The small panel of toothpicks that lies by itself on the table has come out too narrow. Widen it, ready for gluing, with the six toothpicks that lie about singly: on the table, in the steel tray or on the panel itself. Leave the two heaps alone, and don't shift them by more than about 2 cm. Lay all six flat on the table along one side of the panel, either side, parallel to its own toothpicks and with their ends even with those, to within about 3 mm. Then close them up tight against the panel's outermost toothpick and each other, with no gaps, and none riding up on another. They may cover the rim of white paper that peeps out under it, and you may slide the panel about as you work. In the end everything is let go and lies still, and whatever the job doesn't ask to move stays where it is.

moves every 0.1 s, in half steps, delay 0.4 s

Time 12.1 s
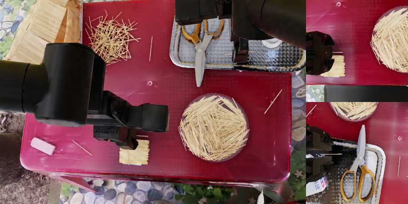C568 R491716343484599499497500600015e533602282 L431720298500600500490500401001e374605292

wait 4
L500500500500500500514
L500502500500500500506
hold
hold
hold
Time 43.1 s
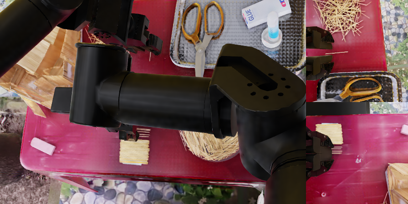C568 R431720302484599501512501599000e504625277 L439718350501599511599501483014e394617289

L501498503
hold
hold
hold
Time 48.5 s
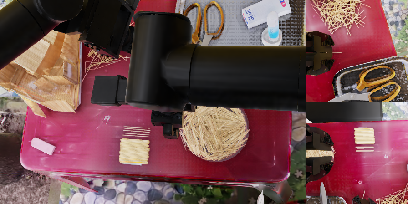C568 R459706301484599501511501599014e533611279 L439718342505599510592499461001e387617289

R542492492 L495498487502516501500
R542492492 L496498485502516501500
R556490490 L495496479500522500500
R576490492 L495498475500526500500
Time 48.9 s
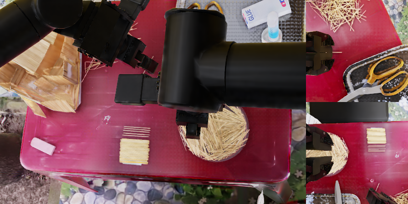C568 R469705301484599502511500599014e541606277 L438718339507599510587499450001e384616289

R543492491 L496498488502516501500
R543492491 L495498482501518503500
R556490490 L495496475500526500500
R559492492 L494498477500524500500
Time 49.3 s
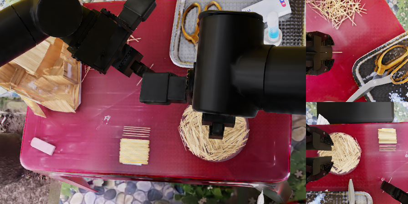C568 R482703300484599502511500599014e552601272 L437718334508599509578499437001e380615289

R523496492 L492498473502528501500
R502498494 L493498464502536501500
R498500496 L493498461499540502500
L492498463501538503500
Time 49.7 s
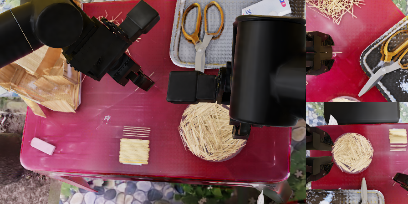C568 R493701299484599502511500599014e560596266 L437718330510599508567499426001e377613289

L491496464502538501500e476492496
L491498460500538500500e476492496
L491500460500538500500
L494500459502540501500
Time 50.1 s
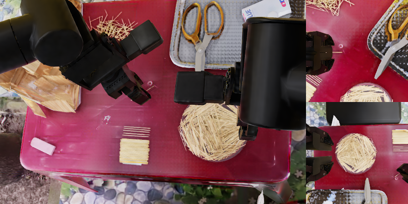C568 R494701298484599502510500599014e562595264 L436718322511599505547499412001e373611289

L492498465502536501500
L493500468500532500500
L492500480502524501500
L493502483502518501500
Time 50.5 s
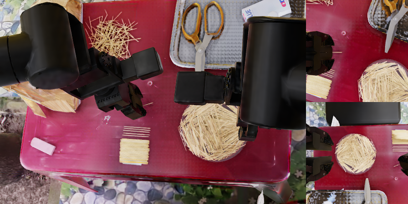C568 R494701298484599501511500599014e562595264 L435718314512599502521499402000e369608289

L496504485500516500500
L496504488500514500500
L497504491502512501500
L498504489500514500500
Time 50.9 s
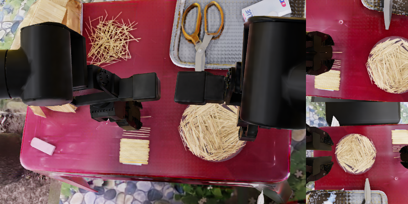C568 R494701298484599501511501599014e562595264 L434718308512599500500500400001e368605289

L498502492500510500500
L498502499
L501504503
L501504503
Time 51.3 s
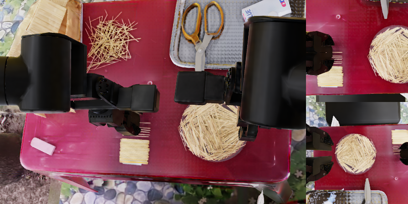C568 R494701298484599501511501599014e562595264 L433719305512599498491500400001e367604290

hold
hold
hold
hold
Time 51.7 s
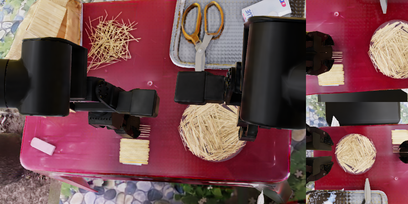C568 R494701298484599501511501599014e562595264 L433720304512599498488500401001e367603290

hold
L500500500500500500514
L500500500500500500506
hold
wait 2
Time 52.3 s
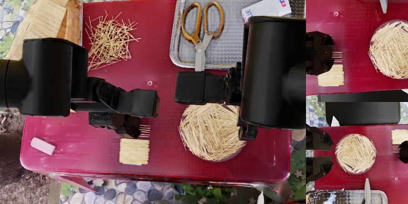C568 R494701298484599501511501599014e562595264 L433720304512599498488500401002e367603290

L500500500500500500505
L499500512500500507512
L498498520503500514511
L500496524503498517508
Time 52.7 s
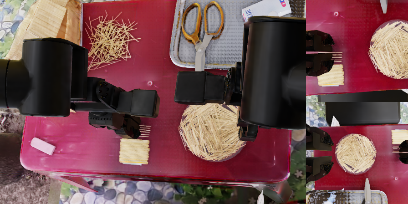C568 R494701298484599501511501599014e562595264 L433720304512599498488500401003e368603290

L502496526501498516500
L504500519502500508500
L501502513
L497506505
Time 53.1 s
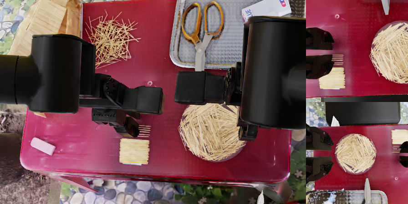C568 R494701298484599501511501599014e562595264 L432720307505600499488500401012e372603291

L499506502
L499506497
L499506494
L499504487
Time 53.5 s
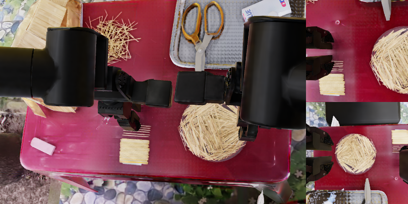C568 R494701298484599501511501599014e562595264 L433720310500600501488501401014e377603293

L499502484
L498502479
L497502476
L495502475
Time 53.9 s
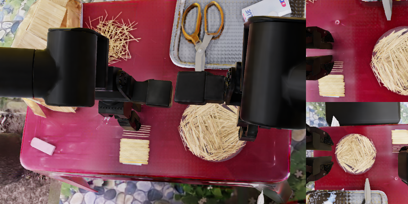C568 R494701298484599501511501599014e562595264 L433721310500600501488501401015e377604293

L495502475
L495502475
L497502476
L497502476
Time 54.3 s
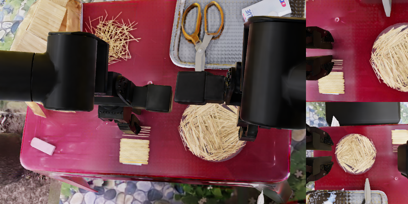C568 R494701298484599501511501599014e562595264 L433721308500600501488501401015e377604292

L497502476
L496502481
L496502481e490512493
L496502478
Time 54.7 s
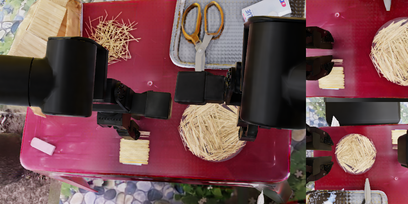C568 R494701298484599501511501599014e562595264 L432721305500600501488501401015e376605292

L498502482
L498502489
L497502491
L497502491
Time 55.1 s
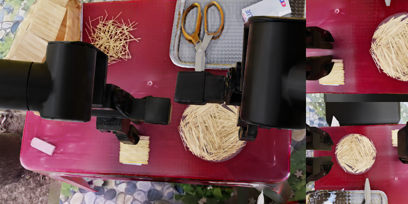C568 R494701298484599501511501599014e562595264 L432721302500600501488501401015e375606291

L497502491
L498502492
L497502493
L497502493
L497502493
L498500499
L499498504
L492480512
L484460516
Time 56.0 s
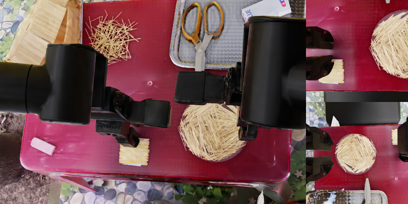C568 R494701298484599501511501599014e562595264 L432721301500600501488501401015e374607291

L467440516
L454430514
L454440514
L462452513
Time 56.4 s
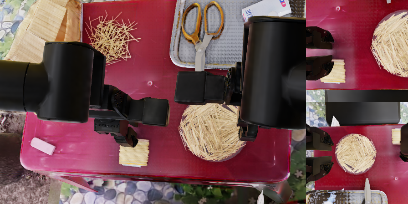C568 R494701298484599501511501599014e562595264 L431719301500600500488500401015e372605291

L478474507
L493488507
hold
hold
